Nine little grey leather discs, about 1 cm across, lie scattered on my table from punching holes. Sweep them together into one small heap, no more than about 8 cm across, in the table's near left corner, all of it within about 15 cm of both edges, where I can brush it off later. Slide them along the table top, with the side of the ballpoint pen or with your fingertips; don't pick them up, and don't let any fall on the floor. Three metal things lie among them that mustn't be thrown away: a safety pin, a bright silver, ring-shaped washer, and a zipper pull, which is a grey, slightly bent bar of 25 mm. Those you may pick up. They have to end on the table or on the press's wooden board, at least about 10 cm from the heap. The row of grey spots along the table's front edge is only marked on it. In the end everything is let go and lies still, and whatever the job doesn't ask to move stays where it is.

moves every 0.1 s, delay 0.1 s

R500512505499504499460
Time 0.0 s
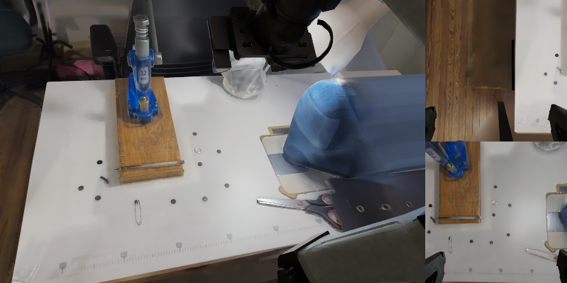C548 R521565346487588545597502525090 L411566316487589543596501526090

R501524510498508497460
R502536515497511497460
R501540521498512498460
R500538524500512500467
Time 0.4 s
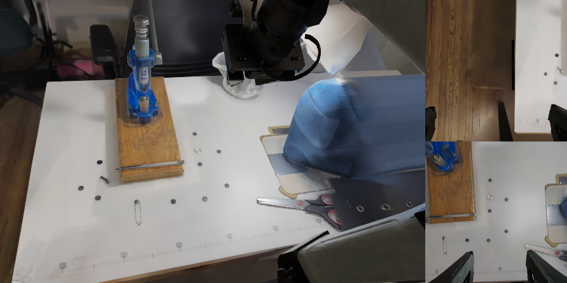C548 R522576347493592539598500518022 L411566316487589543596501526090

R499537525502511501487
R500536527502512501500
R500537527502512501500
R500537527502512501500
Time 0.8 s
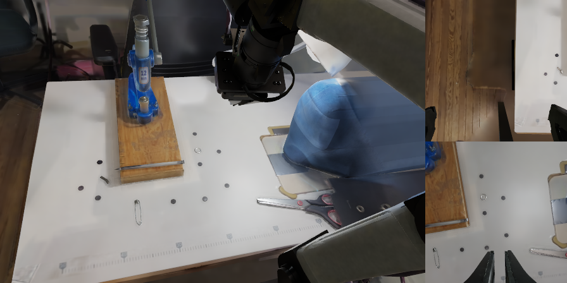C548 R522589352498593536600499508008 L411566316487589543596501526090

R501538526502512501500
R501538526502511501500
R501539526502511501500
R501540525502511501500
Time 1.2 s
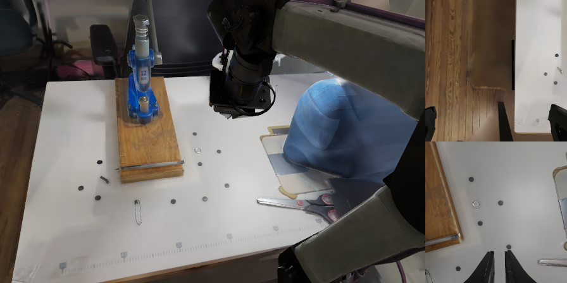C548 R522603357501594533600499499008 L411566316487589543596501526090

R501540524502512501500
R501540523502512501500
R502539522502512501500
R502537521502511501500
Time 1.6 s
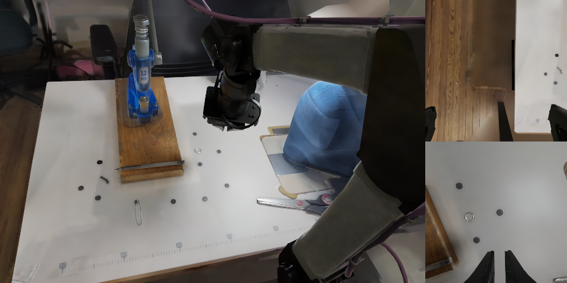C548 R522617362504595530599499489008 L411566316487589543596501526090

R502527517503509500500
R502523515503508500500
R502519512503507500500
R503520510502506500500
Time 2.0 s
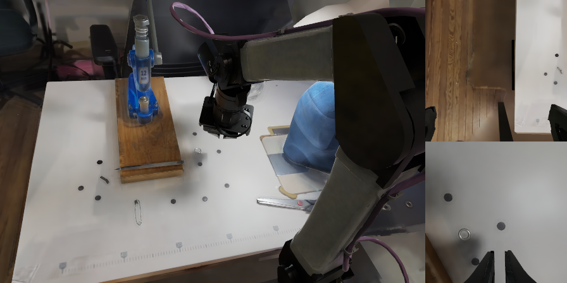C548 R522626365505595530598500482008 L411566316487589543596501526090

R504519507501506499500
R505516506500505499500
R504513505501505499500
R505512505501505499500
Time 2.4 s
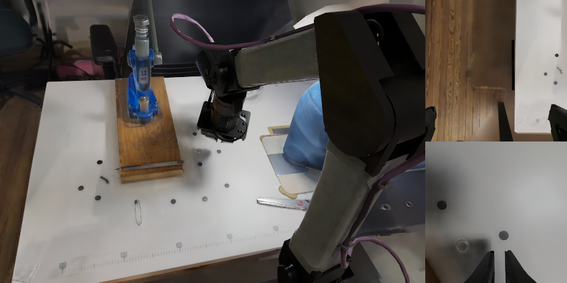C548 R522630366506596529598500479008 L411566316487589543596501526090

R505512504500504499500
R505513504500504499500
R505512503500504498500
R504509502500503498500
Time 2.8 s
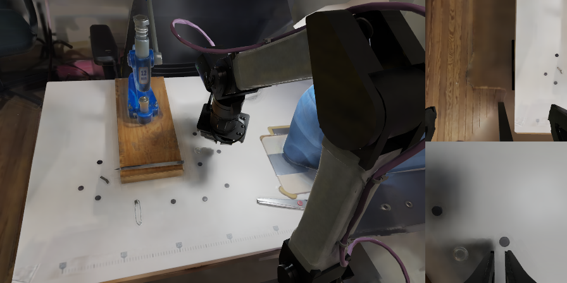C548 R522632367506596529597501476008 L411566316487589543596501526090

R504506501
R504504501
R505504501
R505504501
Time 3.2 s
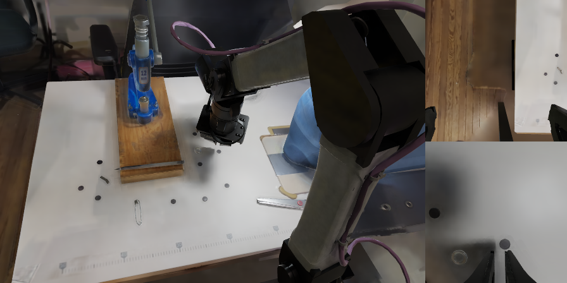C548 R522633367507596529597501475008 L411566316487589543596501526090

R504504501
R503503500
R502502500
hold
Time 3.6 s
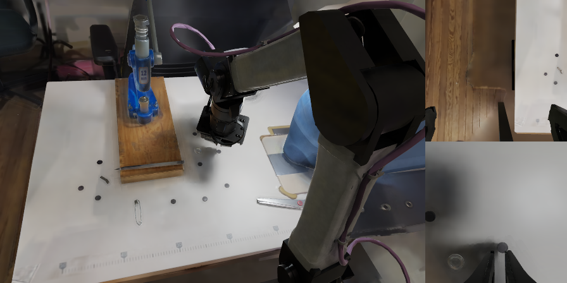C548 R523634367508595529597499475008 L411566316487589543596501526090

hold
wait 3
R503503507
R506505512
R505505513
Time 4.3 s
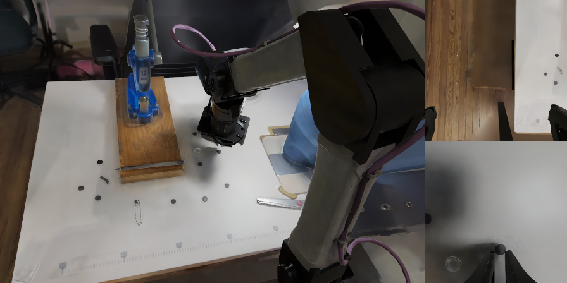C548 R524636368510596527596498473008 L411566316487589543596501526089

R501503515
R495500516503497502500
R494501516503497502500
R495501514503498502500
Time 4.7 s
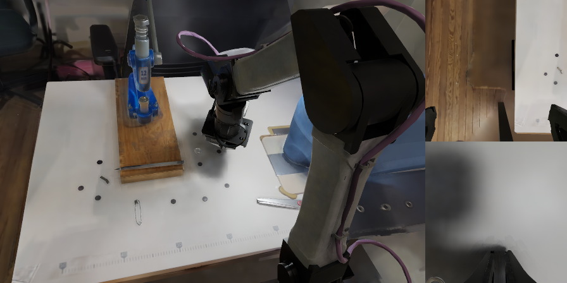C548 R526639370511596526596497472008 L411566316487589543596501526089

R494501512503498502500
R494501510503498502500
R494502509502498502500
R495505507501498502500
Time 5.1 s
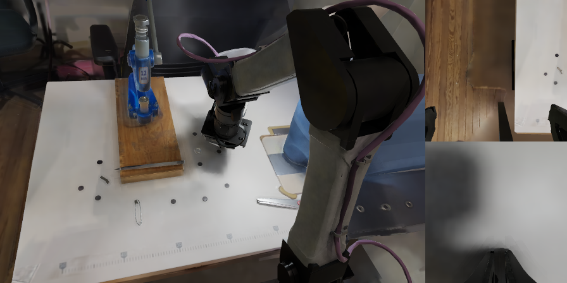C548 R526640371510595528596498472008 L411566316487589543596501526089

R496504505501498502500
R496504504
R496504503
R496505501
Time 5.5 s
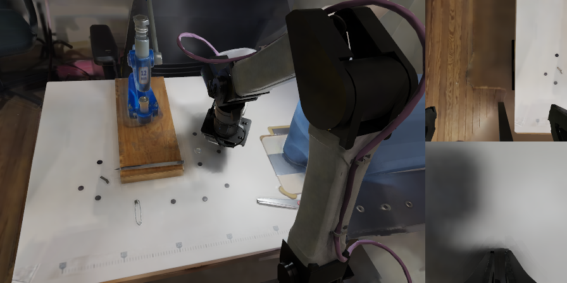C548 R526640372510595530596499472008 L411566316487589543596501526089

R497504500499497501500
R497504500
R497505500
R497505500
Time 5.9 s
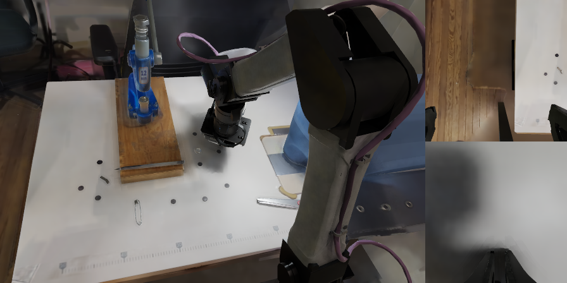C548 R526640373509595530596499473008 L411566316487589543596501526089

R497504500
R497504499
R497504499
R495504496
R494504494
R492504488
R492505483
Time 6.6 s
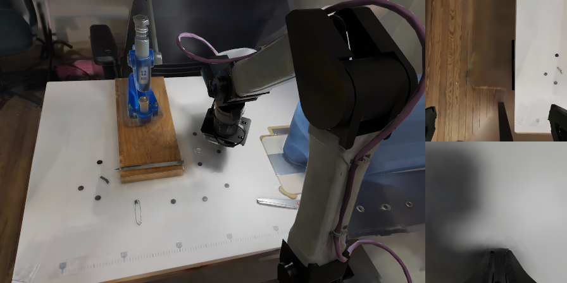C548 R526640373509595530596499473008 L411566316487589543596501526089

R491506476
R490506469497499501500
R489507462495499501500
R488508458493498501500
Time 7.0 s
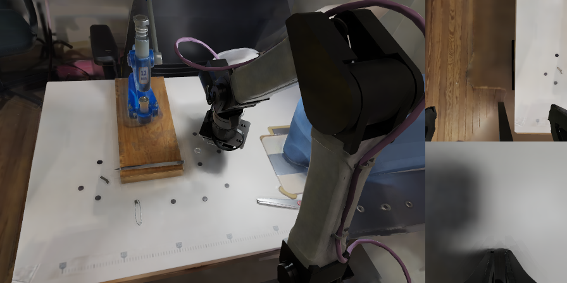C548 R524640371510593536596500472008 L411566316487589543596501526089

R490508456492499501500
R492509455491499501500
R493510452490499501500
R494510451490499500500
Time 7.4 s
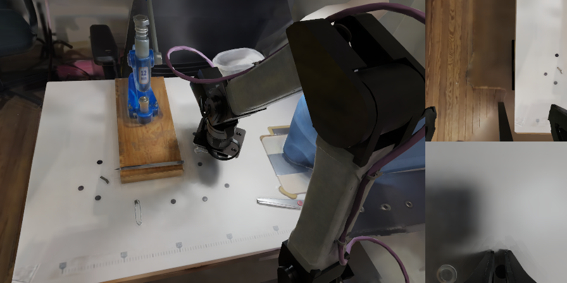C548 R521640365509592539596502473008 L411566316487589543596501526089

R495510450489499500500
R495510449489499500500
R496510448488499500500
R496510448488499499500
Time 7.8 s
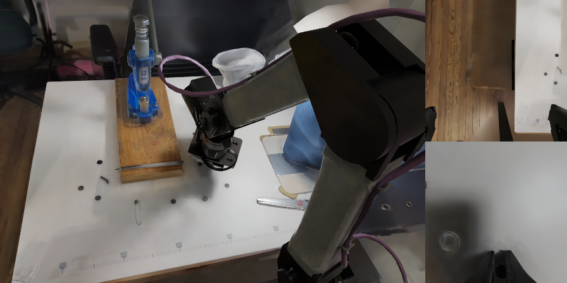C548 R519640358508591540596503473008 L411566316487589543596501526089

R497510448488500499500
R497510447488500498500
R499510449487500498500
R501510452487499498500
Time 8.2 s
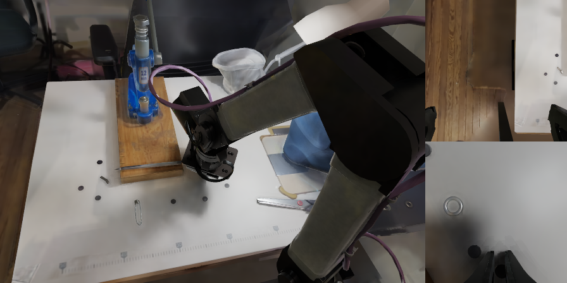C548 R515640351508591540596504473008 L411566316487589543596501526089

R505510459487499498500
R506510463487499498500
R507504467487499498500
R507498468487499498500
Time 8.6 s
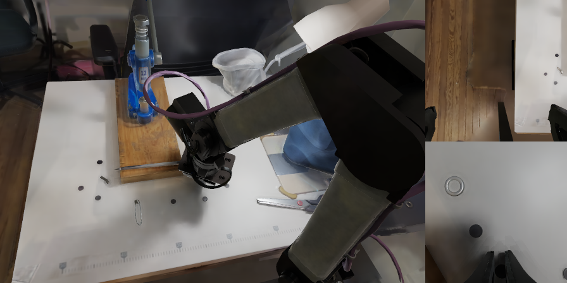C548 R515640349507591540596505472008 L411566316487589543596501526089

R509490475487498497506
R510482485490498498506
R505479500493491498500
R498476512497483500500
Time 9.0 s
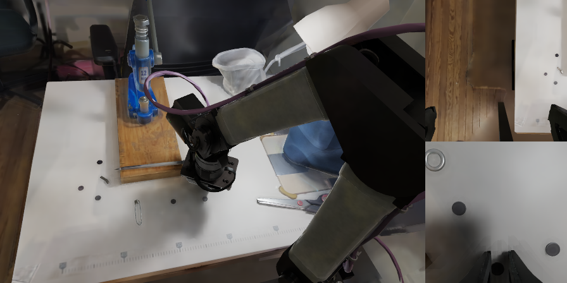C548 R517639343509595529597499474014 L411566316487589543596501526089

R491477526499476501500
R487480532500472501500
R485484538500470501500
R484489538500469500500
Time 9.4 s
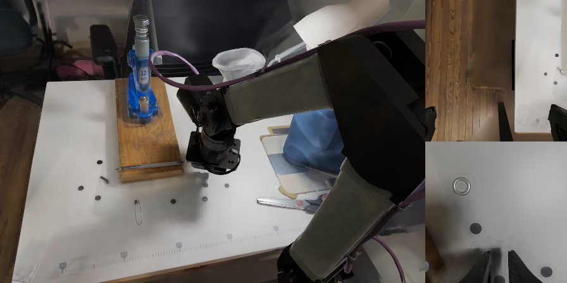C548 R516635353502596530600499494014 L411566316487589543596501526089

R483491539500468500496
R482490540501468501500
R484489530502476502500
R485489526502478502500
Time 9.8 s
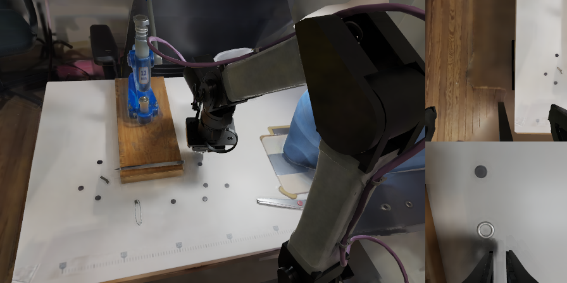C548 R513635365495596528598499520010 L411566316487589543596501526089

R486490523501479502500
R487491525501481502500
R490491519501485502500
R491492513500486501500
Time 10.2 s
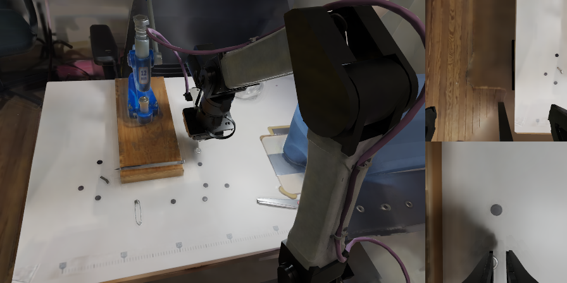C548 R511635373491596528594499535010 L411566316487589543596501526089

R491493510500487501500
R491493511500488501500
R493493510500490501500
R493492510500490502500
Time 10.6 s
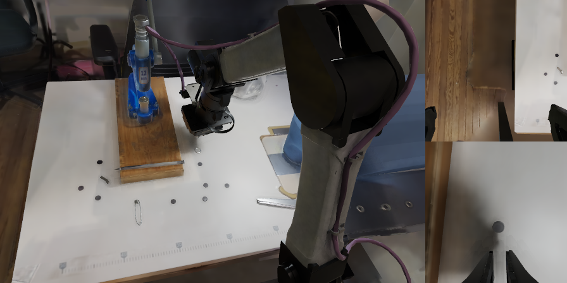C548 R510635376488596526590499544010 L411566316487589543596501526089

R493492510500491502500
R493492509500491502500
R493492507500493502500
R494492503500494502500
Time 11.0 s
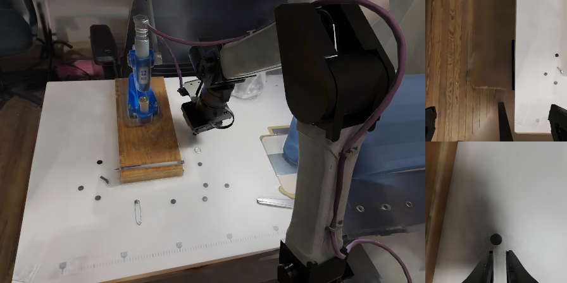C548 R509636378486596525586499551010 L411566316487589543596501526089

R494492501500496502500
R495491501500497502500
R495491501
R495491501
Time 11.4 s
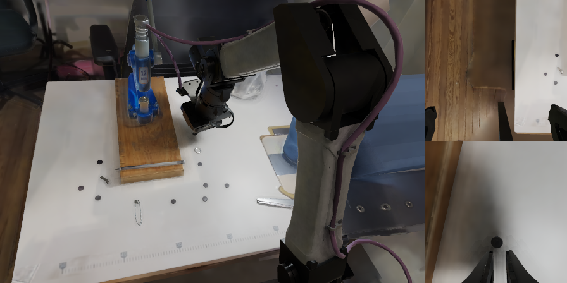C548 R509636378486596524585499552010 L411566316487589543596501526089

R496492502
R497494501
R498495500
R499496500
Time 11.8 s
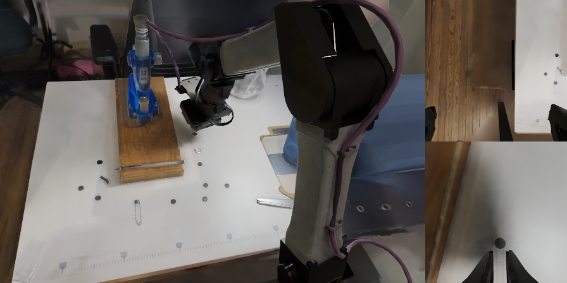C548 R508635378484596524585501553010 L411566316487589543596501526089

R499496501
R499496502
R499497502
R500497501
R500497501
R500497501
R500497501
R500498501
R500498501
R500498501
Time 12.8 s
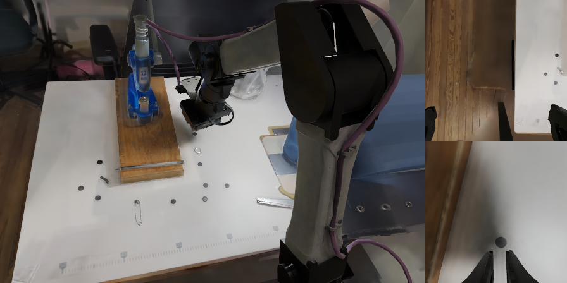C548 R508634379484596524585501553010 L411566316487589543596501526089

hold
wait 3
R493505507
R487509514
R486515516
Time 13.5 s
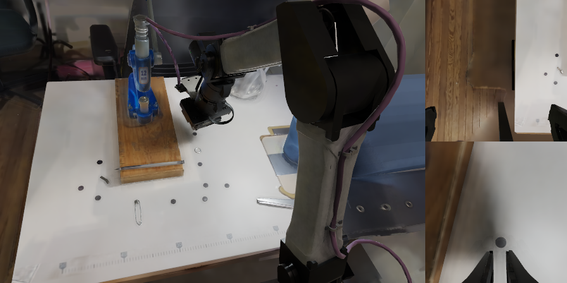C548 R507632381483595526585500553010 L411566316487589543596501526089

R489525512
R494531501496501498500
R495528498496501498500
R495522499
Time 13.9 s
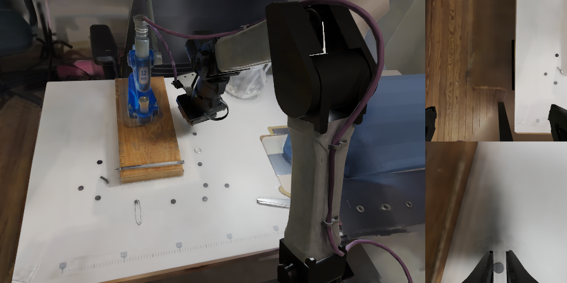C548 R505636384483595526585501553010 L411566316487589543596501526089

R496519499
R497518498
R497518497498501498500
R498518495497501498500
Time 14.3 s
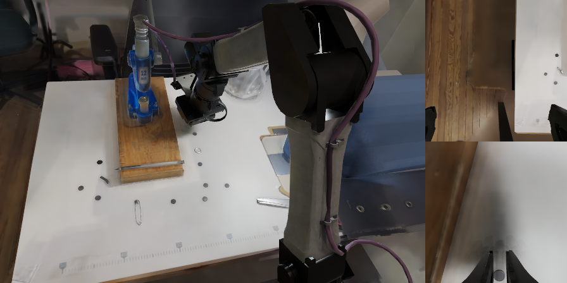C548 R504637385482595527585500553010 L411566316487589543596501526089

R498518495497501498500
R500518492496501498500
R503519490496501498500
R507517486496501498500
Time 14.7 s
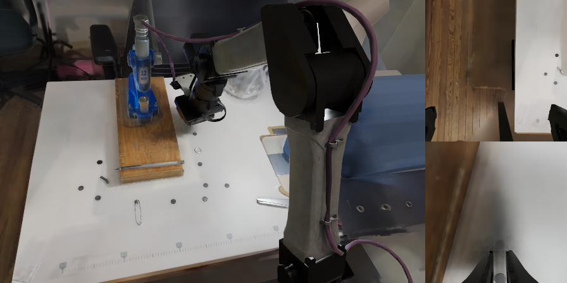C548 R504638385482595527585501553010 L411566316487589543596501526089

R510515483497500498500
R514512481498501498500
R516507481499503499500
R519508476497505498500
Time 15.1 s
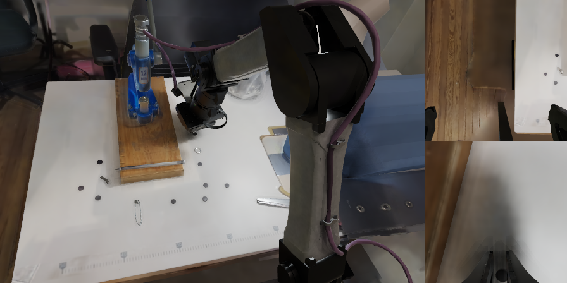C548 R506640381482594528585501553010 L411566316487589543596501526089

R520509474496507498500
R521509474496509498500
R522510473496510498500
R522510472495511497500
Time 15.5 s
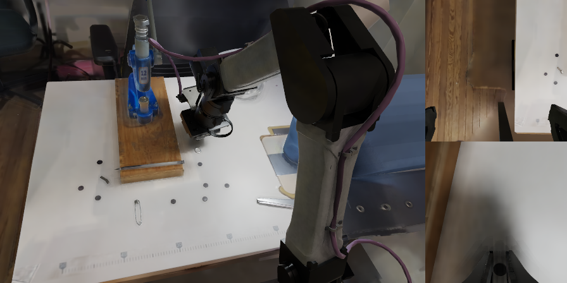C548 R509640376483594529587501548010 L411566316487589543596501526089

R522511471495512497500
R521511470495512497500
R520511468495512497500
R518511467495512497500
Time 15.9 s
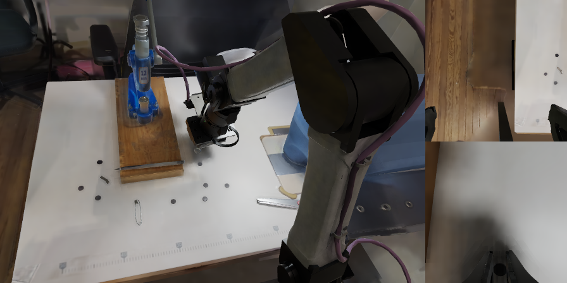C548 R513640370485594531592501540010 L411566316487589543596501526089

R517511467494512497500
R516511466494512496500
R514511464494511496500
R512511463494511496500
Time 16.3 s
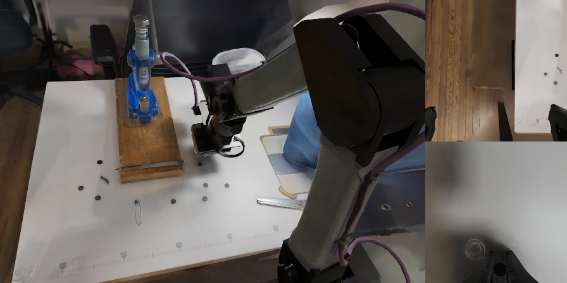C548 R516640364488594533595501530010 L411566316487589543596501526089

R511510462494511497500
R510511463494511497500
R510511462494511497500
R509510466494510497500
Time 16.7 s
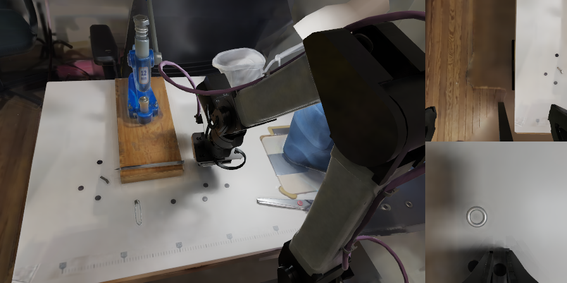C548 R516640357491593534598502522010 L411566316487589543596501526089

R509510468493509497500
R509510475493507496500
R509510479494505496500
R510504482494503496500
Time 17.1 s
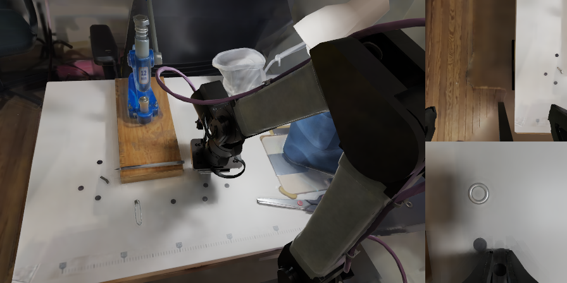C548 R516640353492594534599502516010 L411566316487589543596501526089

R510498482494502496500
R510491489494500496500
R507483499496497497500
R505485504497497498500
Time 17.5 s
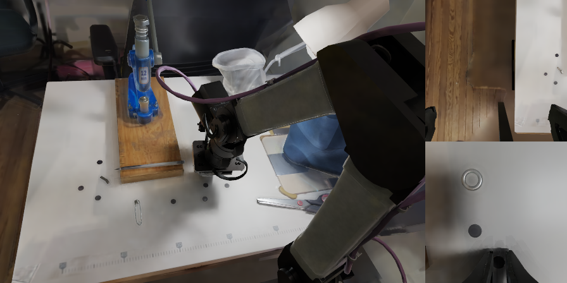C548 R517638351494595531599501515010 L411566316487589543596501526089

R503489503498498499500
R504497498498498498500
R504500495498499498500
R503499497
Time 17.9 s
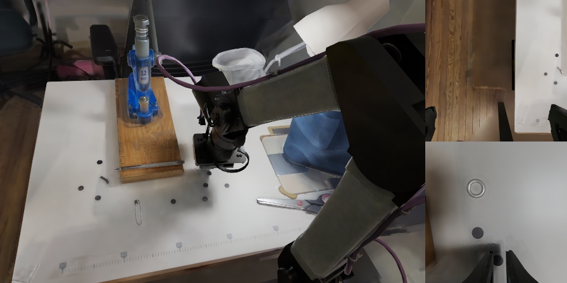C548 R517636352494595530599501517010 L411566316487589543596501526089

R503499498
R502499498
R502499499
R501499500
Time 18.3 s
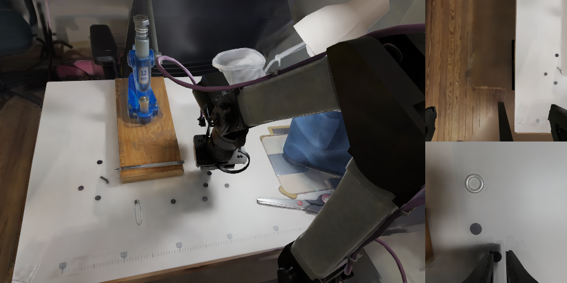C548 R518636351495596529598500518010 L411566316487589543596501526089

hold
hold
hold
R503488495499506500500 L511508501497500499460
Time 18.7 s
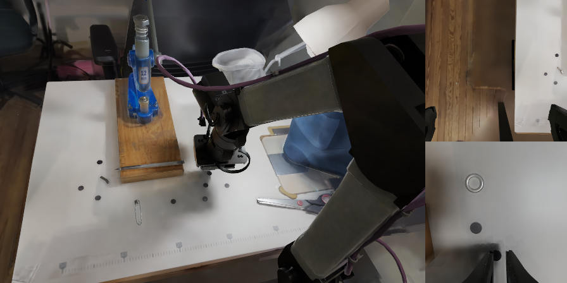C548 R518635351495596529598500518010 L411566316487589543596501526089

R505476489498513500500 L522517502494500498460
R509470483497516500520 L532526502493500497460
R513470480497517499520 L533529501493498497476
R515477474495516498511 L531527500494495499485
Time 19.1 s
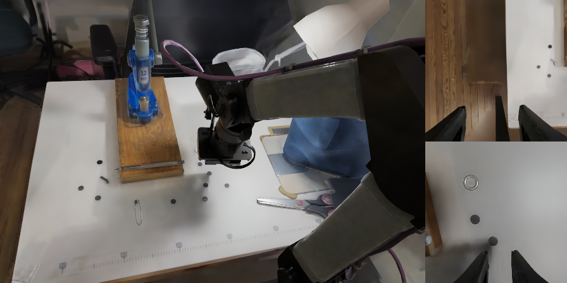C548 R520627349496595530600502506029 L421573317492593536598500521029

R512488477495512498500 L519515500497494500500
R514489478495512498526 L519515501498494500500
R517487479496513498526 L521518502497494500500
R520482476496514498514 L528526501496495500500
